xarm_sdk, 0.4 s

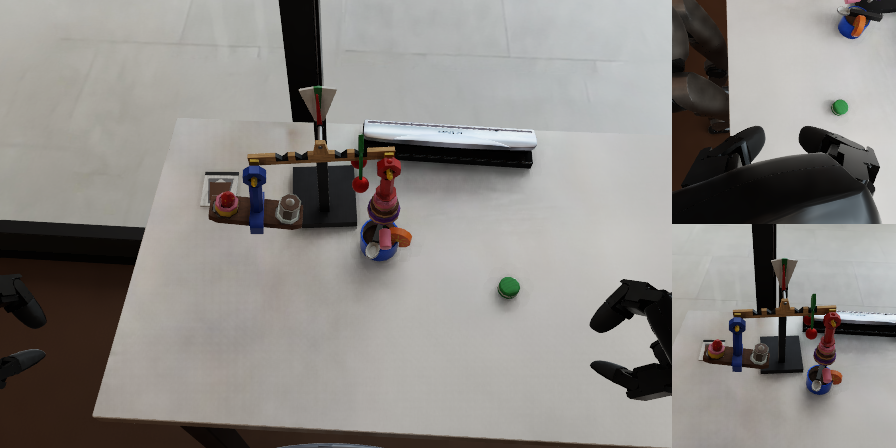R 196 -272 126, 16 55 -82, 98 -16 8, 31, tips -14 58 126, -14 97 123, -48 37 56. L 203 320 125, 14 -56 -82, 99 13 8, 24, tips 22 69 121, 25 100 126, 51 42 48. Camera 0 -6 709, 50 1 -86, 1 -100 -1
right.set_servo_cartesian([196.3, -272.4, 125.7, 174.2, -34.6, 84.3])
right.set_gripper_position(277)
right.move_thumb(-13.6, 57.7, 126.0)
right.move_index(-13.9, 96.8, 123.2)
right.move_middle(-48.0, 36.6, 56.1)
left.set_servo_cartesian([203.3, 319.6, 124.9, 174.2, 34.7, 94.3])
left.set_gripper_position(209)
left.move_thumb(21.8, 69.3, 121.4)
left.move_index(24.8, 99.8, 126.3)
left.move_middle(50.9, 42.4, 47.7)

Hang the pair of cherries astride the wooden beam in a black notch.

finish()
